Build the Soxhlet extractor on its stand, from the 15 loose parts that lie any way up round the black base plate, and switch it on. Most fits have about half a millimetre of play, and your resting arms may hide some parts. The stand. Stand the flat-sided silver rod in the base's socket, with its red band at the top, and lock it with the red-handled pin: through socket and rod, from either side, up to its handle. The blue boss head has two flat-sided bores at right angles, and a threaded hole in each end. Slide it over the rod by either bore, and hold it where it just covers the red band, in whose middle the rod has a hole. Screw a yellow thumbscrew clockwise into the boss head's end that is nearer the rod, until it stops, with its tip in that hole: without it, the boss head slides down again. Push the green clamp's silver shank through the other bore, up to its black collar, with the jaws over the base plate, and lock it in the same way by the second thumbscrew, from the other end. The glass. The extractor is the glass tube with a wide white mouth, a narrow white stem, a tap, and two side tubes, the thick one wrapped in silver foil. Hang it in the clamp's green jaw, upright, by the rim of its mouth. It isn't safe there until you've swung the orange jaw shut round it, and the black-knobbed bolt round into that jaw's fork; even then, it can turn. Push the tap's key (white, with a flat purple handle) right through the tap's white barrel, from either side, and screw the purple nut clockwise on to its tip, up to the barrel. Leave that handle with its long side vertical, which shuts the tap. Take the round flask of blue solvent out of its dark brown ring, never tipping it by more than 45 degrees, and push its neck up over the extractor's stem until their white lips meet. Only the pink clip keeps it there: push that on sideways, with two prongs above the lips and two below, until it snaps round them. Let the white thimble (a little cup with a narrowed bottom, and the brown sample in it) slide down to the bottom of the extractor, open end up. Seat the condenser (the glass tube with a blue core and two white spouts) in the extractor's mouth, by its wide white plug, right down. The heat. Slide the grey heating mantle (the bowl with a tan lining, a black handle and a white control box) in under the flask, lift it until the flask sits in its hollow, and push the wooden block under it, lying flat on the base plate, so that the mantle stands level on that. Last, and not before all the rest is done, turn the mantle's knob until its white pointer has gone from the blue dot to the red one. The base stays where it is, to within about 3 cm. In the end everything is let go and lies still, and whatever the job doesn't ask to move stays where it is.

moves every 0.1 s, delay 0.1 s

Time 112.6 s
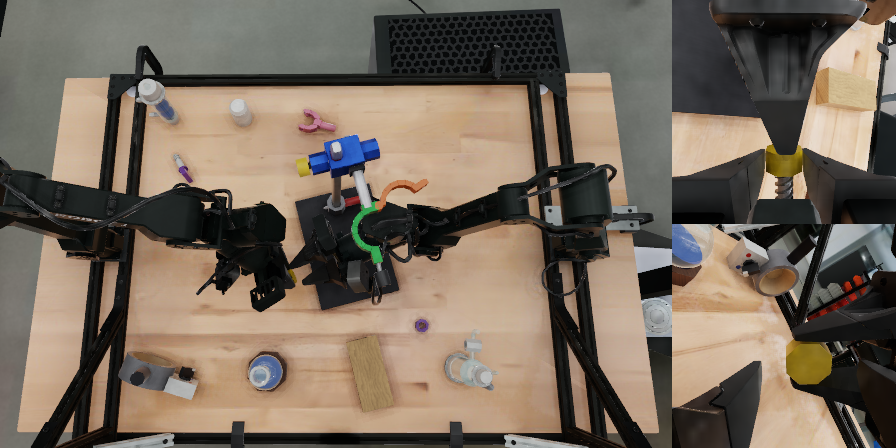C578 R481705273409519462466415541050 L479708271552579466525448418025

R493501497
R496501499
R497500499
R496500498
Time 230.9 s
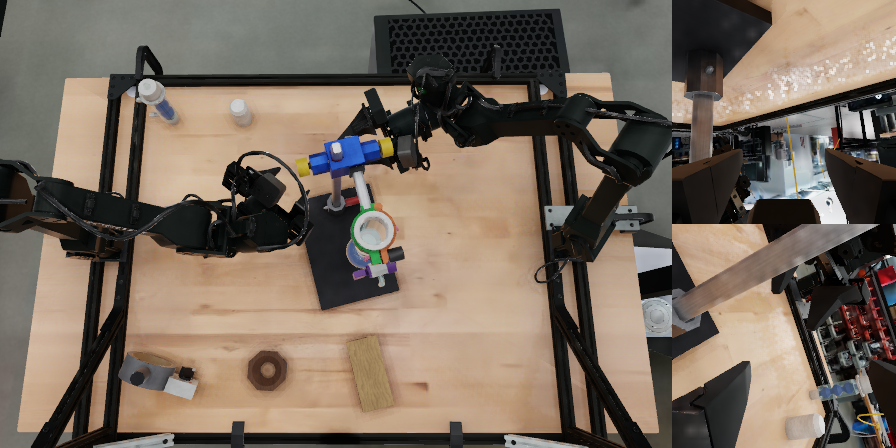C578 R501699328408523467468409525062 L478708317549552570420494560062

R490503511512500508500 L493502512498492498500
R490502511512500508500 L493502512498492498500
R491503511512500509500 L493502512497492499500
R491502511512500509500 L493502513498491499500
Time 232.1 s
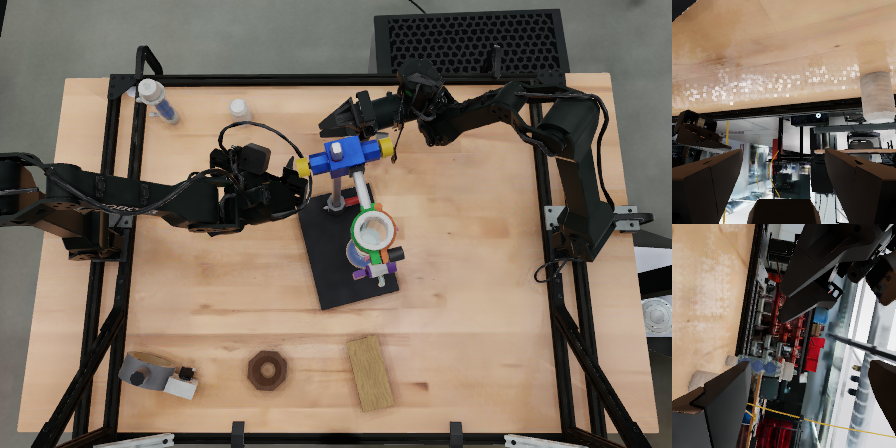C578 R490703341404503473504403477062 L469711332527555579405503531062

R489503506508499506500 L491503512500493499500
R488502504506499505500 L491503511500493499500
R487502503504499504500 L491504511500493500500
R493502502502500502500 L491504511500493500500
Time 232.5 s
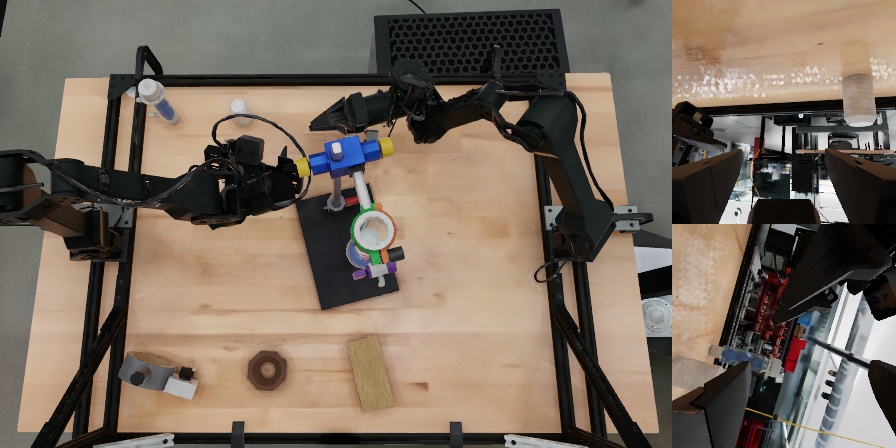C578 R485705343404498471512406468062 L465712336520555581402503522062

R498501501 L491503511500494500500
L492502511501494500500
L491503511501494500500
L491503511501494500500
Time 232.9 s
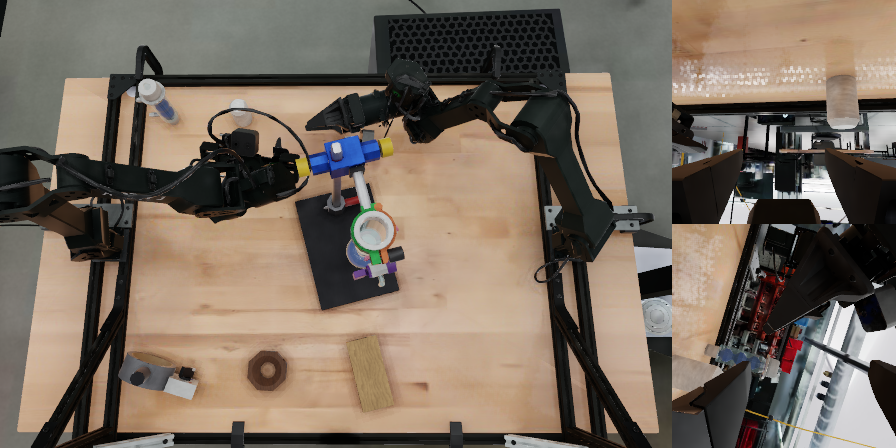C578 R485705343404498471512406468062 L462713340514554583401503514062

L491503510501494500500
L490504510501494500500
L489504511501494500500
L490504510501495501500
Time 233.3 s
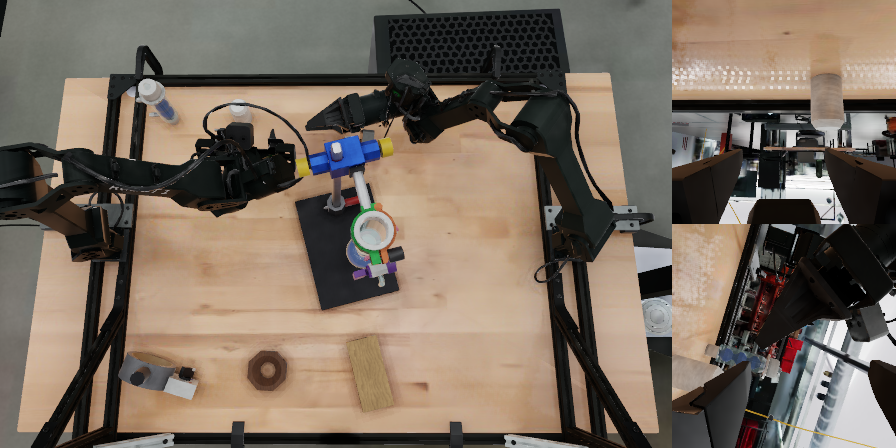C578 R485705343404498471512406468062 L458715345506553585400503505062

L491503509501495501500
L491504508501496501500
L492504508501496500500
L493504507501497500500
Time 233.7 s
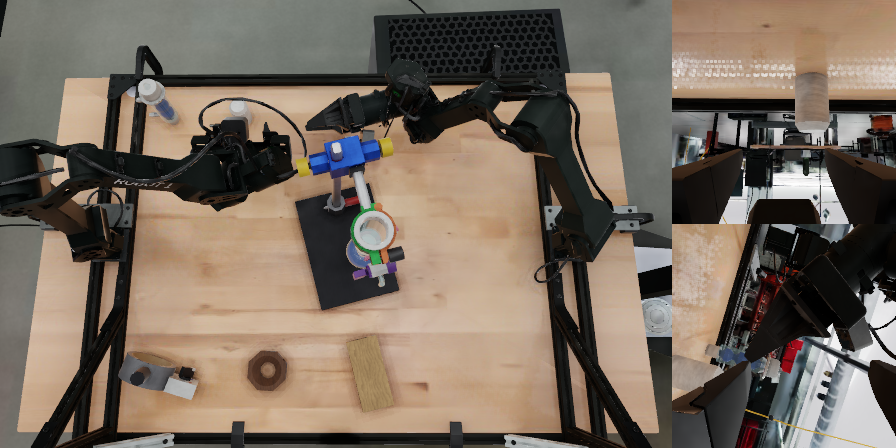C578 R485705343404498471512406468062 L454716348500552586400502499062

L494503506501497500500
L494503506501497501500
L494502506
L496502505501498500500
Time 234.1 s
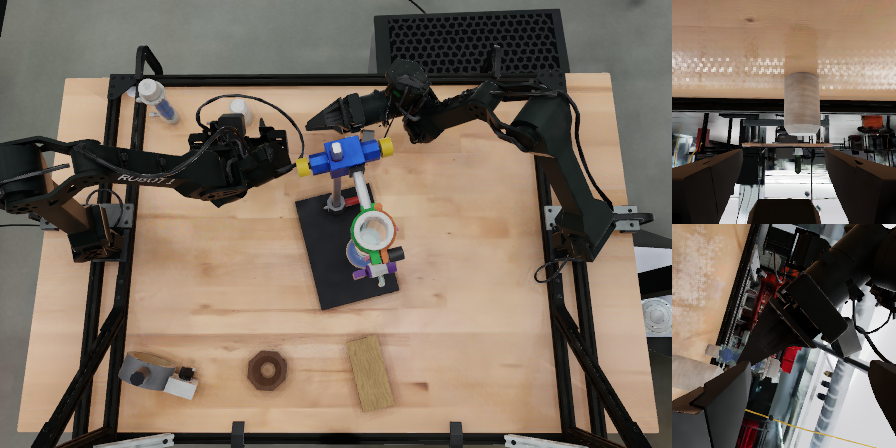C578 R485705343404498471512406468062 L452718351497551586400502495062

L496502504
L496502504500498500500
L497501503
L498501502500499501500
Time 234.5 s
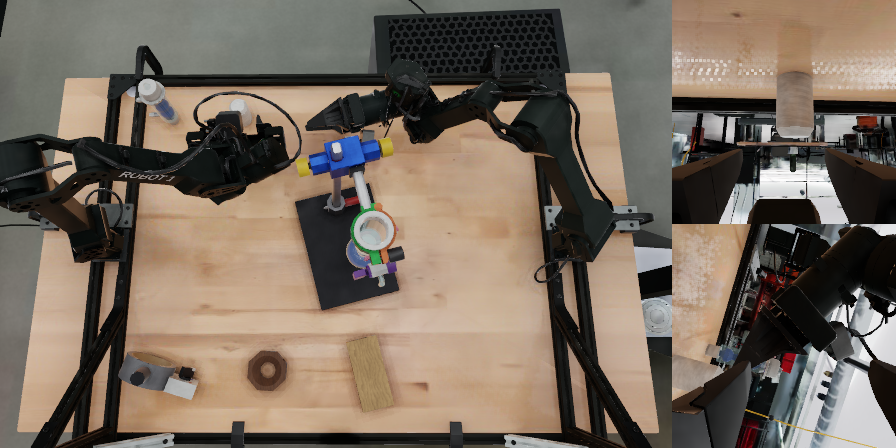C578 R485705343404498471512406468062 L450718352495551586400501493062

L498502503
L498503504501499500500
L497503504
L497503503500499500500
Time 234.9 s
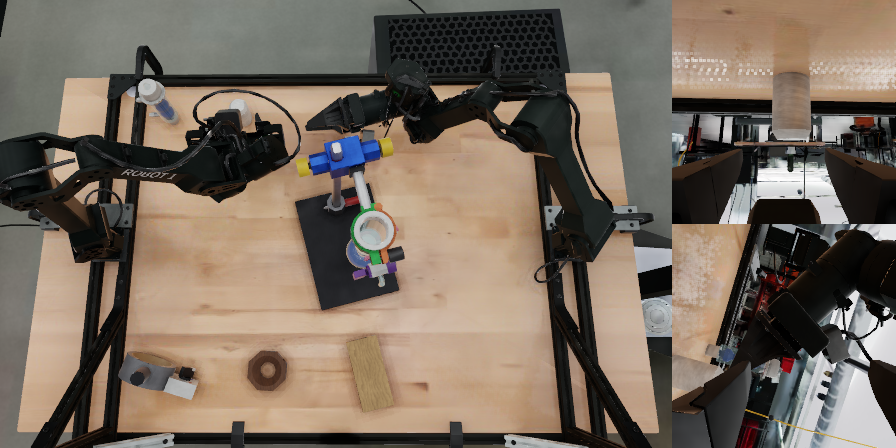C578 R485705343404498471512406468062 L450719354494550586400502492062

L497502503500499501500
L497503503
L498502503501499500500
L498501503
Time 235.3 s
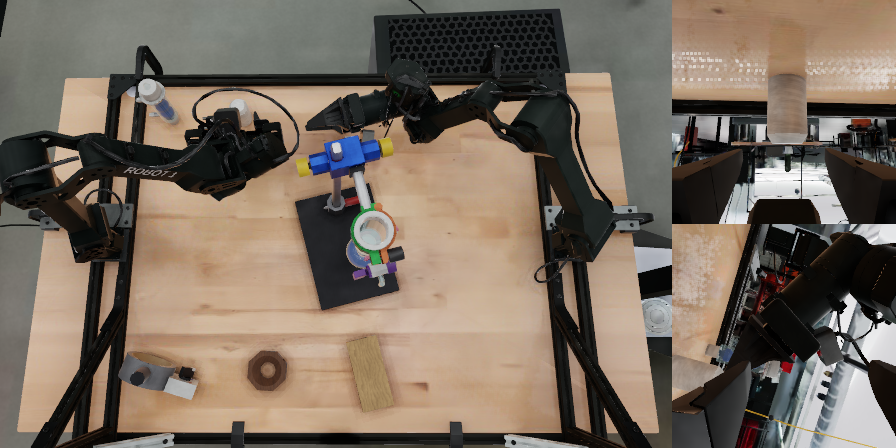C578 R485705343404498471512406468062 L449720355493550586400501491062

L499501502
hold
hold
hold
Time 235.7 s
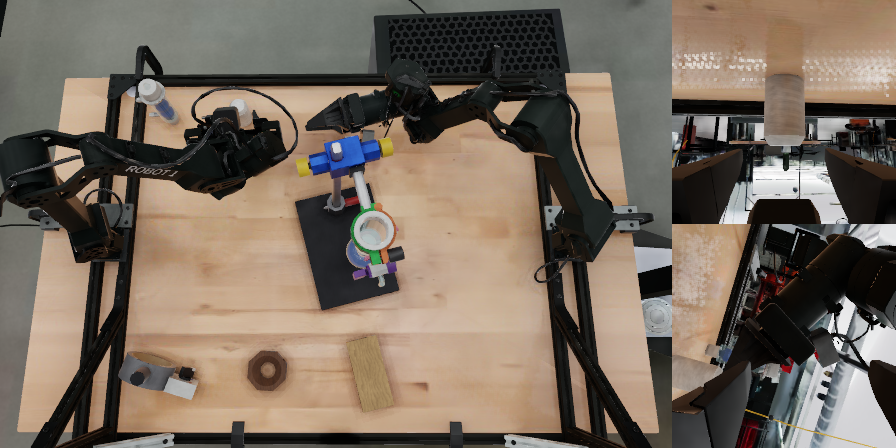C578 R485705343404498471512406468062 L448720355492549587400501490062

hold
L500503503
L500506506
L500507507
L499507506
L499505504
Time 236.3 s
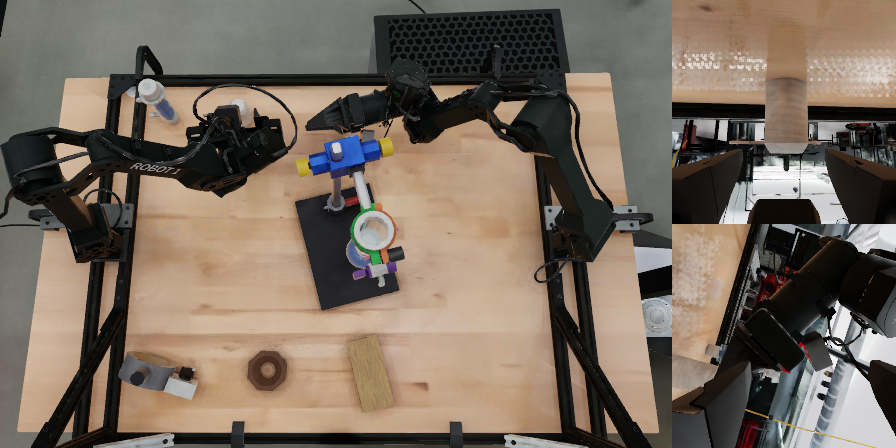C578 R485705343404498471512406468062 L448723358492549587400501490062

L499505504
L499505504
L499505504
L500504504
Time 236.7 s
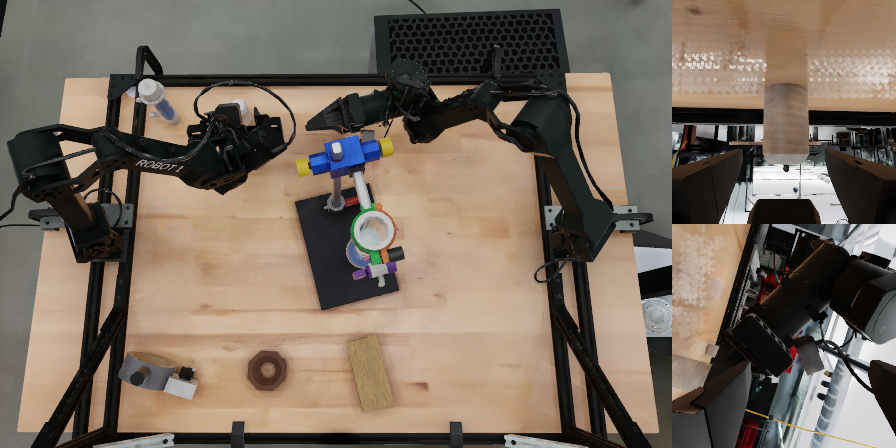C578 R485705343404498471512406468062 L448725359492549587400501490062

L499504503
L500504503
L499504503
L500504503
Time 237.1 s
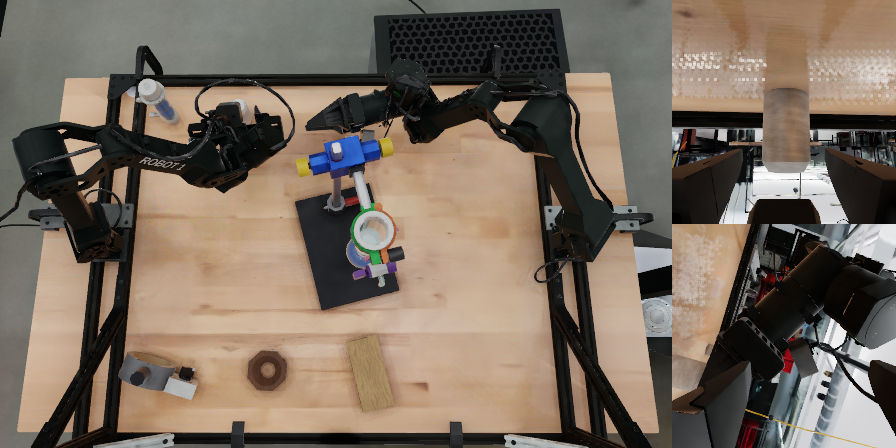C578 R485705343404498471512406468062 L448726361492549587400501490062

L499504503
L499504503
L499504503
L500504503
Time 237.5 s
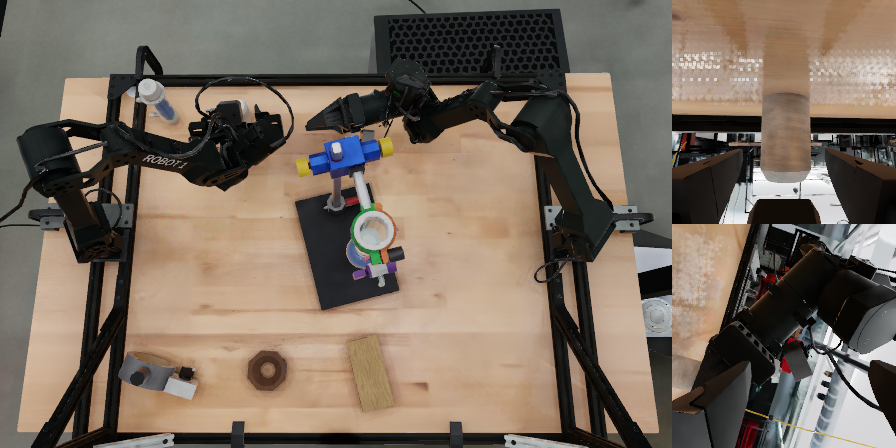C578 R485705343404498471512406468062 L448727362492549587400501490062

L500503503
L500503503
L500502501
hold
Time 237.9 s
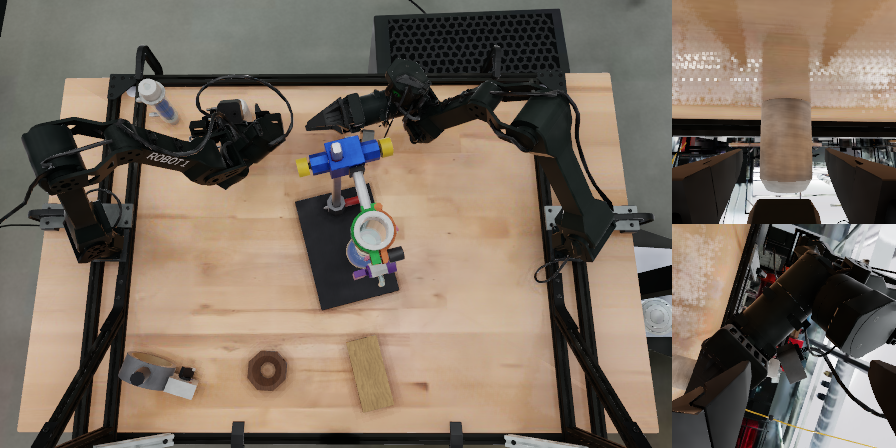C578 R485705343404498471512406468062 L448728363492549587400501490062

hold
hold
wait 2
L499500500500500501460
L500500500500500501460
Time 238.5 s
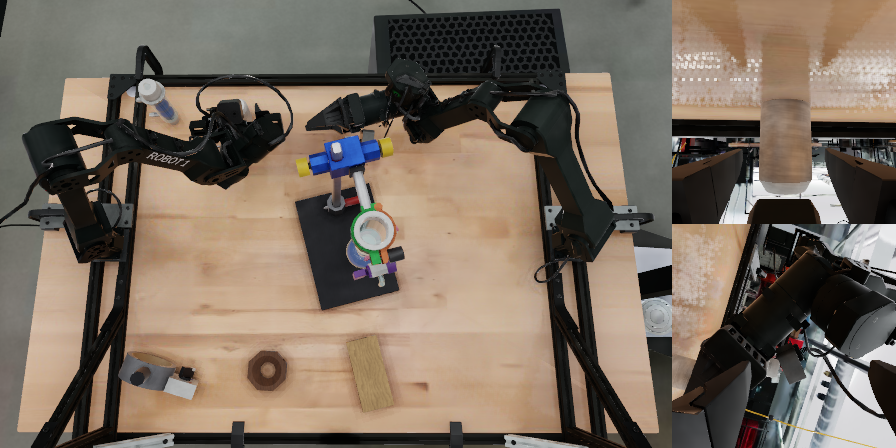C578 R485705343404498471512406468062 L448728363492549587400501490050

L500501500500500500460
L501500500500500499463
L500500500500500500463
L499500500500500501463
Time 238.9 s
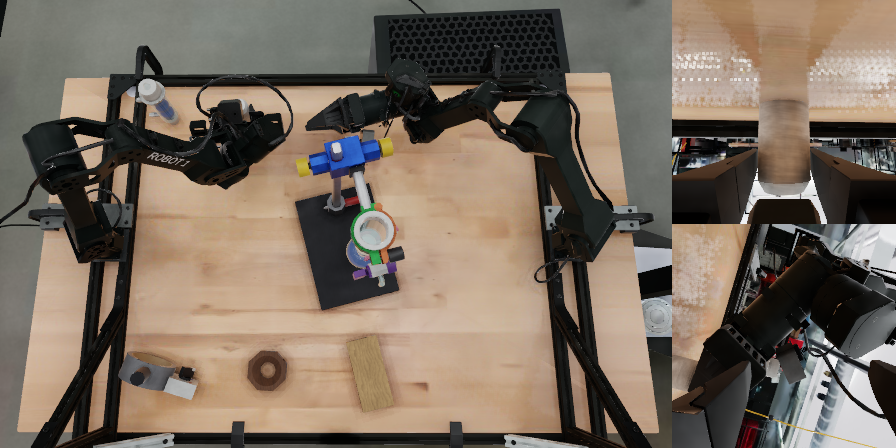C578 R485705343404498471512406468062 L448729363492549587400501490037

hold
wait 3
L500494500
L501488500500500499490
L501486500
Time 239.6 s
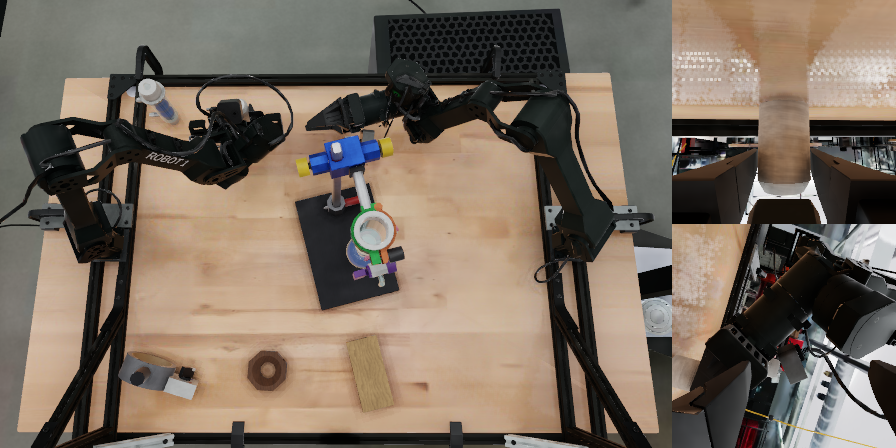C578 R485705343404498471512406468062 L447726363492549587400500490037

L505487497498501496490
L508489494496502493490
L510490494496503492490
L510492494496502490490
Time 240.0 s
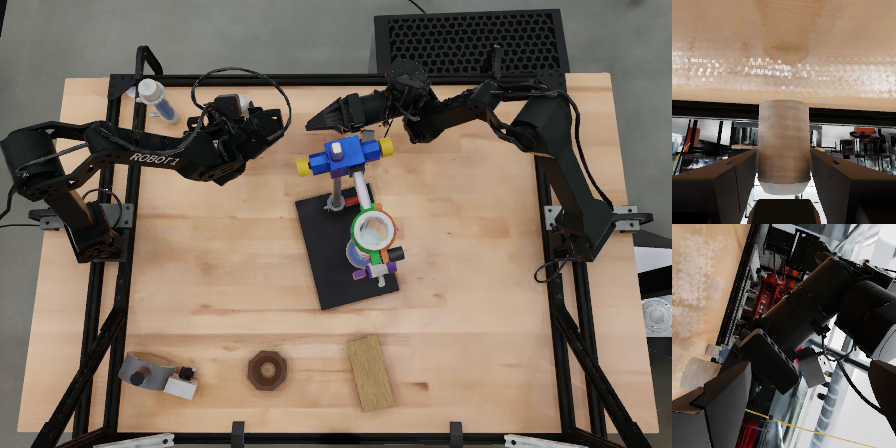C578 R485705343404498471512406468062 L449722362496553585401506492037

L511493493495502488490
L512493492493502486490
L512494491492502485490
L511494491492502483490
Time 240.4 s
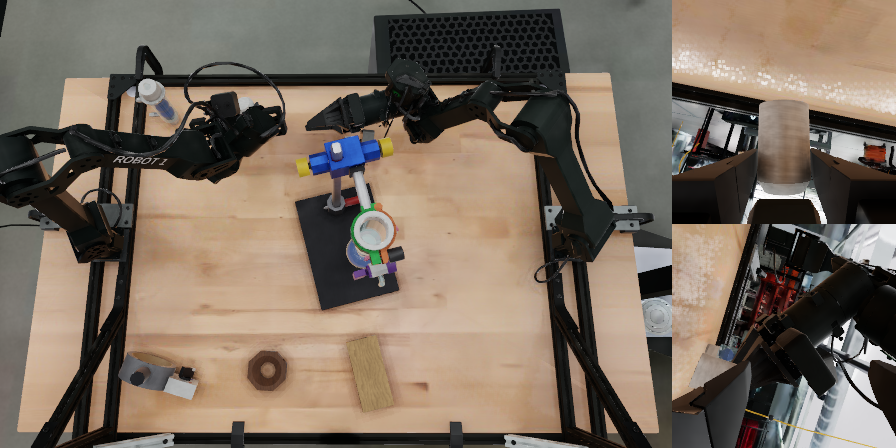C578 R485705343404498471512406468062 L455719358510560580403524494037

L511493491492501482490
L510494491491501483490
L510493492490501482490
L510492492490501482490
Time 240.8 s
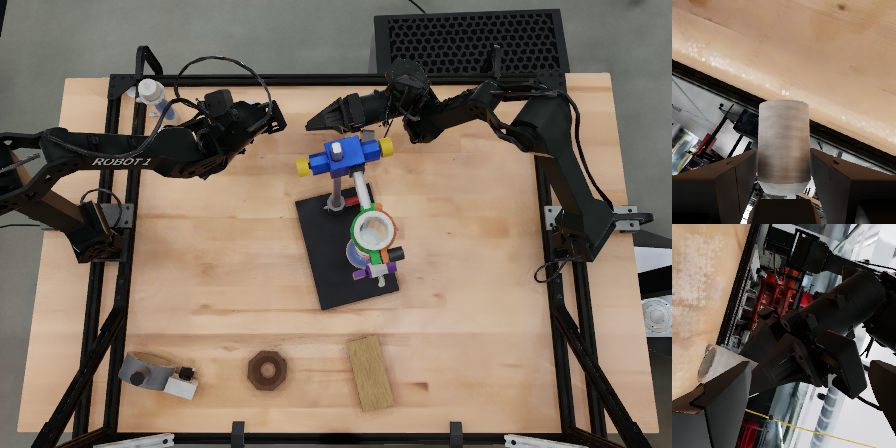C578 R485705343404498471512406468062 L459716355526564572412546490037

L510492491490500482490
L510491491490500483490
L509492491490500484490
L509491491490501485490
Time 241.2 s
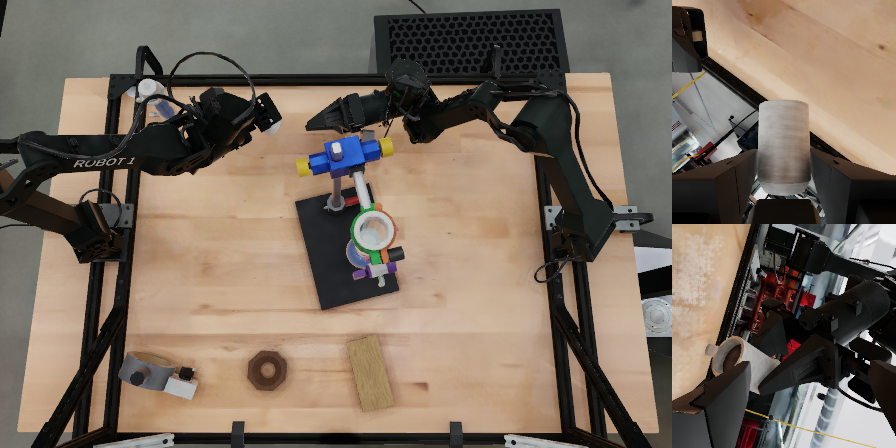C578 R485705343404498471512406468062 L463713352541566563425564482037

L508491491491501485490
L509491490491502486490
L509491491491502486490
L509492490490502487490
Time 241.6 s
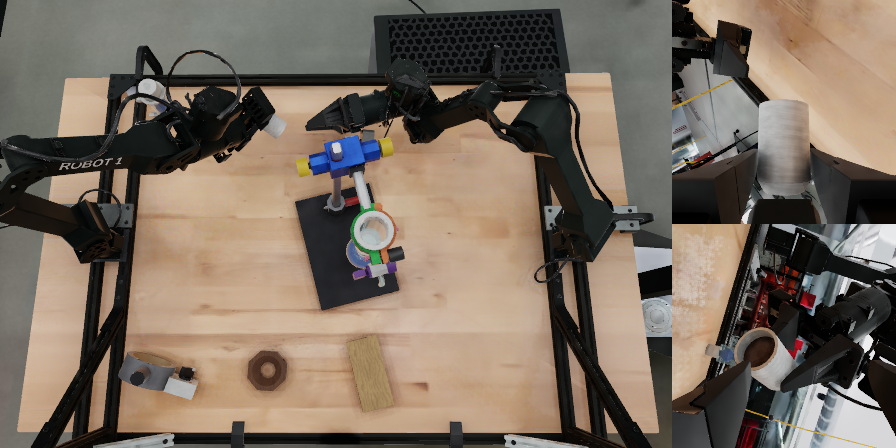C578 R485705343404498471512406468062 L466709348555564554439575475037

L509492490490502487490
L509492491490502488490
L510492491490503489490
L506495495494502493490
